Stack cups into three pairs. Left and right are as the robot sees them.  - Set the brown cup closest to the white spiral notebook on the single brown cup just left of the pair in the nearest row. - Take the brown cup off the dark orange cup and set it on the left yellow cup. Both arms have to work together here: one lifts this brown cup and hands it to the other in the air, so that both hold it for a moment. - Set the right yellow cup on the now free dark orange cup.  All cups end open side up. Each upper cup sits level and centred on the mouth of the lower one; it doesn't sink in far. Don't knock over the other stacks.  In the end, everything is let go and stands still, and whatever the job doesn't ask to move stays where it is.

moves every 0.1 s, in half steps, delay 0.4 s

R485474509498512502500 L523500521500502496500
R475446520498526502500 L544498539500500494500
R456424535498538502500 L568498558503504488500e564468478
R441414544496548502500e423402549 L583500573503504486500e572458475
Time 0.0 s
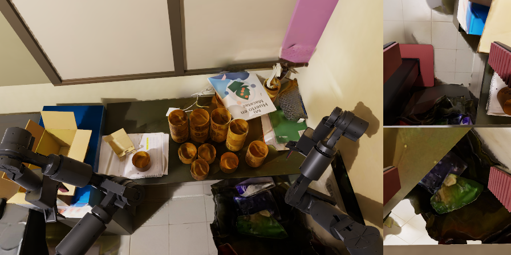C561 R601789363498600496576499435087e584755321 L379758315499600498491502600087e433725321

R420430557496550504500e400394534 L589502580503506484500
R406454564496550506500 L589504580503508484500
R397472568496544506500 L579528577503508480500
R397480570496544504500 L573548577504510474500
R414484557498534504500 L564566572504508470500e490522501
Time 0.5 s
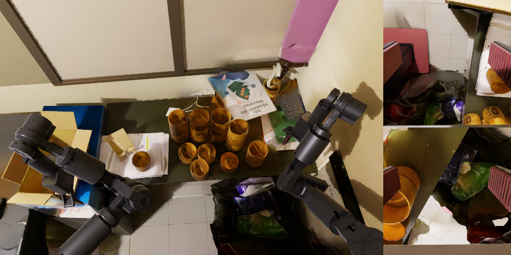C561 R591774371494600494550497414087e575742329 L395758329509600500492501600087e443721318

R431488544498526504500 L560576570506510468500e478538505
R462494524498516502500e503486508 L552582565506508470500
R490498505e516510507 L552582565504506470500
R506500502 L541570555504506476500e446576499
R504500502 L527558542501506482500
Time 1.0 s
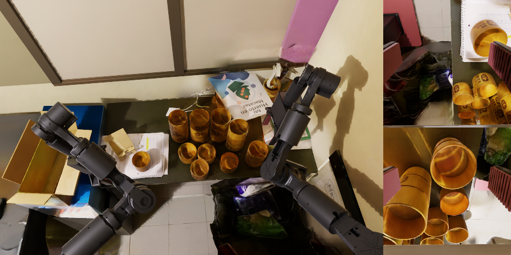C561 R566768389487599493508494400087e559722331 L418771352535594502501497600087e447721314

L509534521501502492500
L496512504
L492502499
L494500500
L494502500
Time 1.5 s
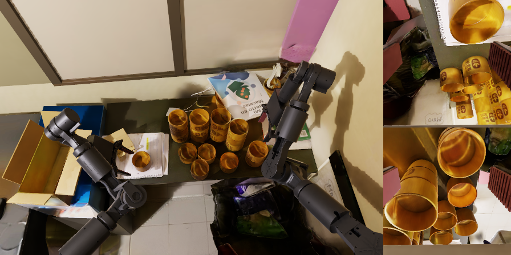C561 R564767389485599493507494400087e559721332 L430786365554584503505494600087e439734314

L496502500
L496502502
L496502502
L496500500
L496500500
L496502500
L496502500
hold
L496500502
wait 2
L508526503500500500460
L518550507500500498460
L522558507500500496460e490548475
L522560505500502498470
L514554501500502500490
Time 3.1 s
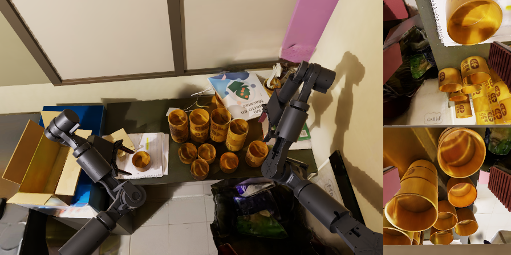C561 R564767389485599493507494400087e559721332 L429788366553584504504493600078e438736313

L512542501
L510536501e483538479
L510536501e479542477
L502524498
L498508498
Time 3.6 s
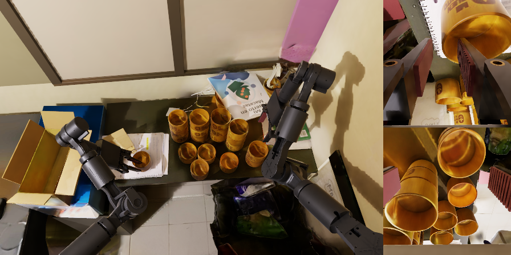C561 R564767389485599493507494400087e559721332 L433800367555583504504493600027e437744309

hold
hold
L500500500500500500472
L500500500500500500472
L500500500500500500484
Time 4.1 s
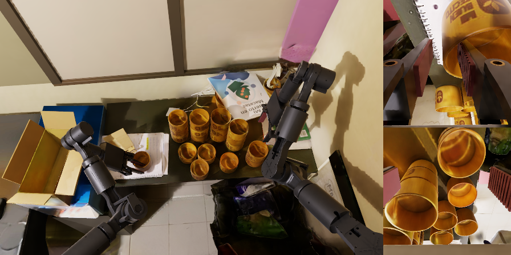C561 R564767389485599493507494400087e559721332 L435806367556583503504493600027e435749305

L500500500500500500493
L500500500500500500493
L500500500500500500493
L504476500
L508450501
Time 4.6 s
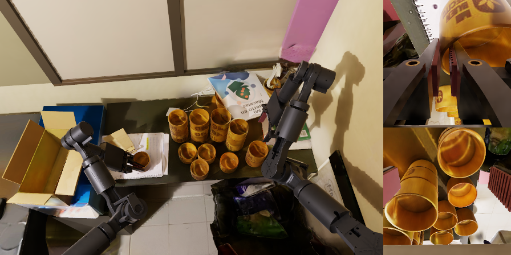C561 R564767389485599493507494400087e559721332 L435806367556583503504493600008e435749306

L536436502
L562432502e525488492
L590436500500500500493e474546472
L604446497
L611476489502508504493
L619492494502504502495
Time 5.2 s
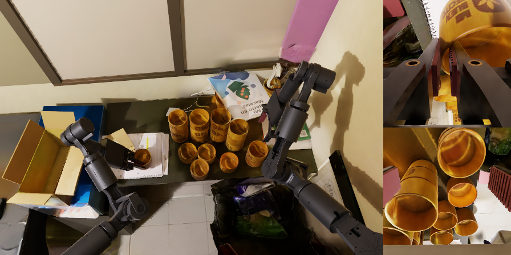C561 R564767389485599493507494400087e559721332 L440796367555583503503494600008e436747306

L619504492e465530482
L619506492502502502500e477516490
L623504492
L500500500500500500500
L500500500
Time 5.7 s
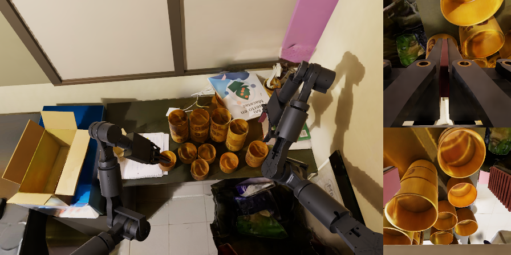C561 R564767389485599493507494400087e559721332 L470785367555583504502494600000e429756301

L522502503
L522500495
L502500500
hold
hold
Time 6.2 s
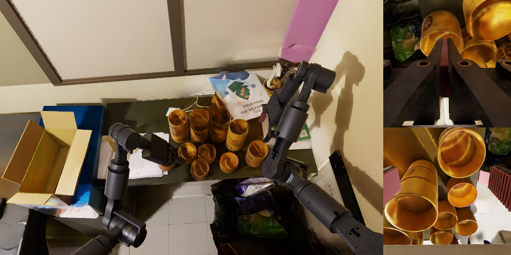C561 R564767389485599493507494400087e559721332 L487786365555583503502495600000e425758300

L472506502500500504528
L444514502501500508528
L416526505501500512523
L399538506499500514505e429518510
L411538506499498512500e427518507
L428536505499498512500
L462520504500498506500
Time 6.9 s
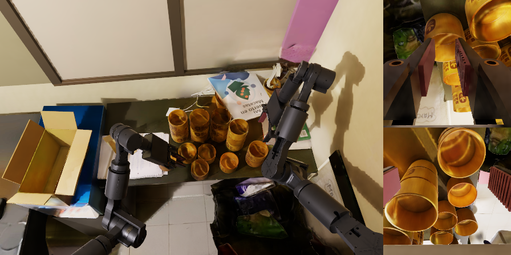C561 R564767389485599493507494400087e559721332 L477789366551586504503494600027e423759300

L490506501
hold
hold
hold
L502516500500502502500
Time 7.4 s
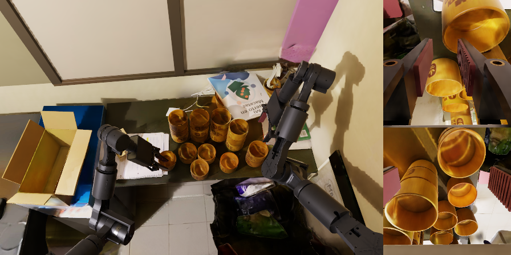C561 R564767389485599493507494400087e559721332 L462796367545589504501495600027e413762301

L506530500502502504500
L508536501502500506500
L508538501e474510492
L508536499500500504500e466510494
L504538500502502506500
L502522500
L500506498
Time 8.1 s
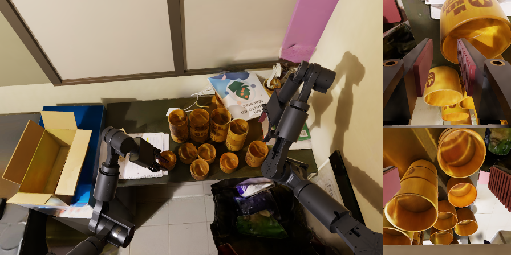C561 R564767389485599493507494400087e559721332 L464802367542591505502494600027e412763299

hold
hold
hold
L502500500500500500473
L502500500500500500473
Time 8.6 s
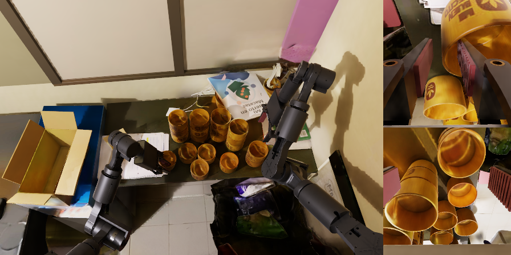C561 R564767389485599493507494400087e559721332 L464807368540592505502493600027e409765298

L500500500500500500484
L500500500500500500493
L500502500500500500493
L500500500500500500493
hold
hold
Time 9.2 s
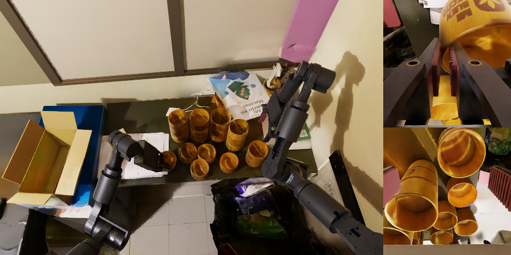C561 R564767389485599493507494400087e559721332 L464807368540592505503493600008e409764298

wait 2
L500476500498498494493
L502450498499498490493
L510426495499500484493
L514412493499500480493e486486523
L530426494499500484493e491486519
L544446495501500490493
L576472497
L604490499
L619498496e540480507
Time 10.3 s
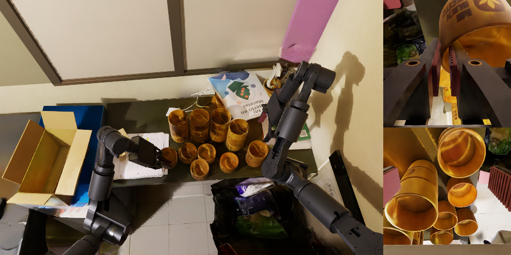C561 R564767389485599493507494400087e559721332 L467790367551586505500494600008e409762301

L621498496e537478510
L618500498
L620498498
L623498496
L623500496
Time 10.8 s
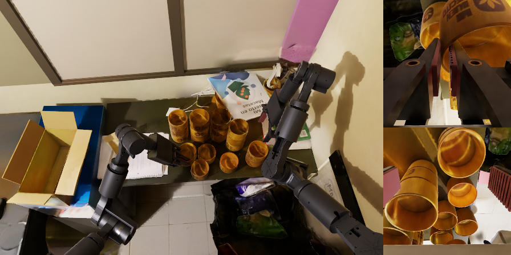C561 R564767389485599493507494400087e559721332 L493786366553585505500495600008e418757304

L611498495e537456516
L598496496e527454522
L562510500
L534522500
L514516499
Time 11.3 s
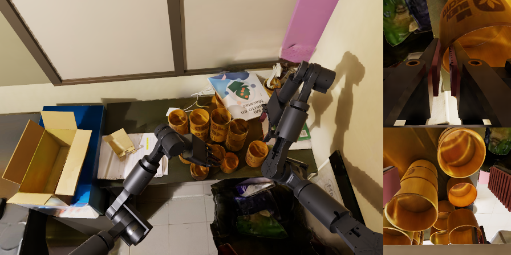C561 R564767389485599493507494400087e559721332 L524786365553584504500495600008e431748306

L504504498e492498505
Le490498507
hold
hold
hold
